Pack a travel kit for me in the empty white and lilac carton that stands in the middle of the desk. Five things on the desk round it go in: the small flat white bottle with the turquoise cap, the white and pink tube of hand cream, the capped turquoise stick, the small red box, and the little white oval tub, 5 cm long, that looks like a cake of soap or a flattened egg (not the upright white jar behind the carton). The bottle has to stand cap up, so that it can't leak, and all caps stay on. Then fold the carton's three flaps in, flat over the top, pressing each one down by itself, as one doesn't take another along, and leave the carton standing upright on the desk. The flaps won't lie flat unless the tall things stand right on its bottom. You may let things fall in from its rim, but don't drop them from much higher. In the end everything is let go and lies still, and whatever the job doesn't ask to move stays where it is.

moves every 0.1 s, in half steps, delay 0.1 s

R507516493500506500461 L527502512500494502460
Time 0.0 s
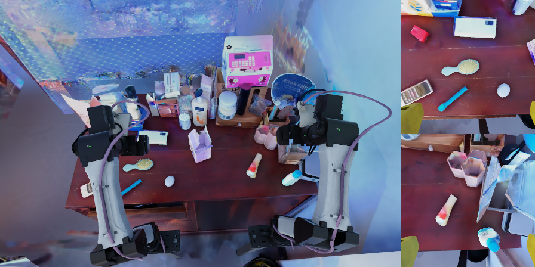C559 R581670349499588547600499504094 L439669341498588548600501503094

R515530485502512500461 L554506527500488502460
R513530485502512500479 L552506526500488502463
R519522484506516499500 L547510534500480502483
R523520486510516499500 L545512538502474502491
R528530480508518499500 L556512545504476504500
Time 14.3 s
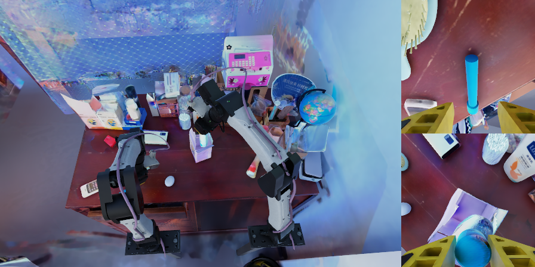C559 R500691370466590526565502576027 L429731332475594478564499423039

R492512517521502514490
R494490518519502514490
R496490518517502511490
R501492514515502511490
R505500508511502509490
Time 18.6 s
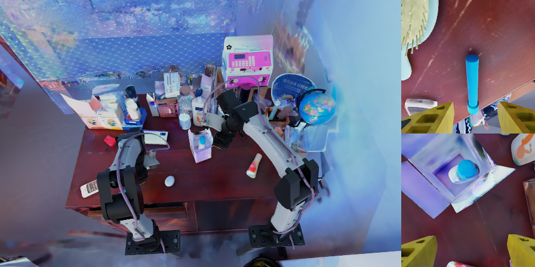C559 R520697363475594521527486595061 L429731332475594478564499423038

R584544457493452459500
R582546461493450459500
R581546463495450459500
R579546467497450460500
R579548469497452460500
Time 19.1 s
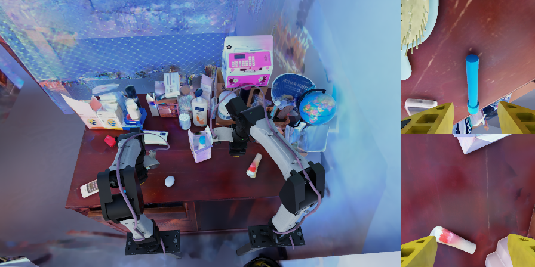C559 R534705357490599514497486599061 L429731332475594478564499423038

R576548474497452462500
R574548478497452462500
R572552480497452462500
R570552482499450462500
R566554483499450462500
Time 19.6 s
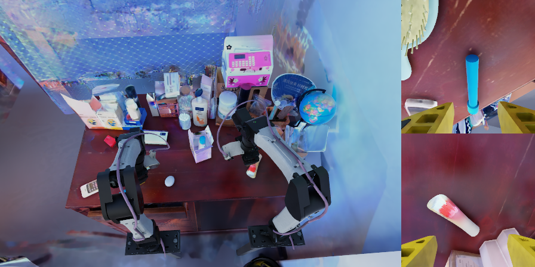C559 R547717351508599512464492593061 L429731332475594478564499423038

R561552487499454462500
R547536494501464470500
R540532497500470472500
R536528499500474476500
R535530495498476476500
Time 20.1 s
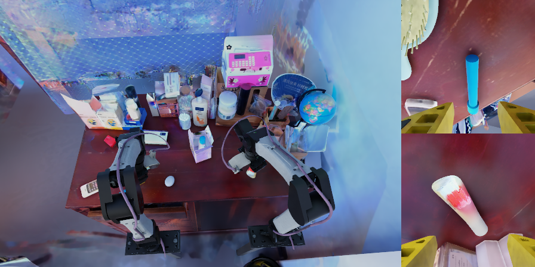C559 R553724349518597516446496584061 L429731332475594478564499423038

R531528495496478478500
R526520496496482482500
R522516496498482482500
R523518494496482480500
R523520490496482478500
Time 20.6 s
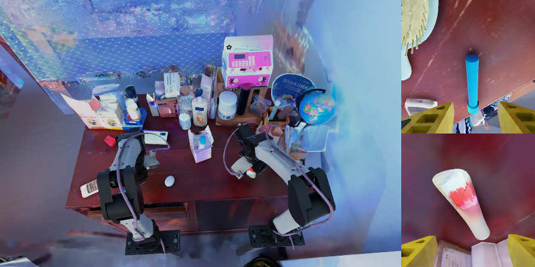C559 R556728349523596518437500578061 L429731332475594478564499423038

R521518492494480477500
R519518492494480477500
R515512491494484481500
R513510489493490483500
R511508489493494485500
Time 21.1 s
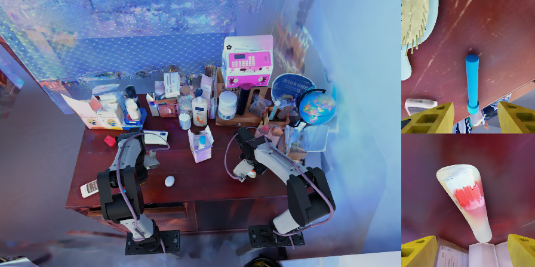C559 R557730350527594521432503573061 L429731332475594478564499423038

R511506489493494487500
R511508487493496489500
R511508487491496489500
R509508487493496489500
R507506489493498491500
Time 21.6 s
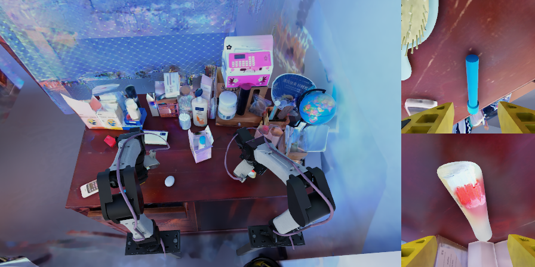C559 R558730350529593522430505572061 L429731332475594478564499423038

R507506489493498493500
R507506491494500497500
R504504494
hold
hold
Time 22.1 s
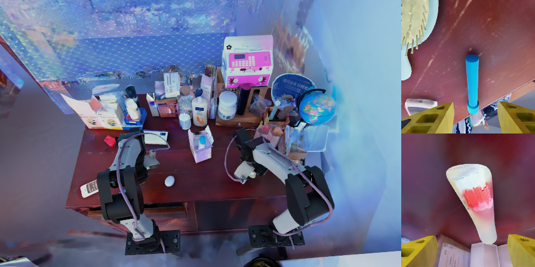C559 R559731348531593520430509571061 L429731332475594478564499423038

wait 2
R500518502502500502500
R498536504504498504500
R497546508507498507500
R494542518509498509500
R492534525513500511500
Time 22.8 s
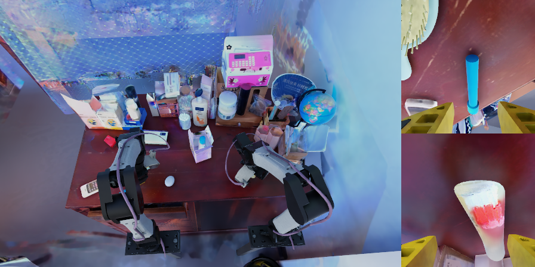C559 R560737346532593518429510570061 L429731332475594478564499423038

R488520527511500511500
R488516523511500511500
R488516521509498509500
R491518515507500509500
R493520515507500509500
